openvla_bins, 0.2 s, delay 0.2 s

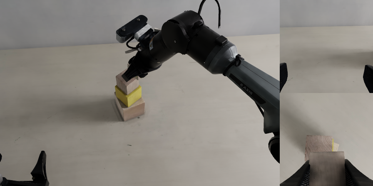R -4 -72 600, -37 19 91, 69 -60 41, 39. L -284 154 525, -4 -66 75, 100 -1 4, 100. Camera 710, 0 -55 -84

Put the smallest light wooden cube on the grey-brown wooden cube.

120 128 134 128 130 129 71 128 128 128 128 128 128 255
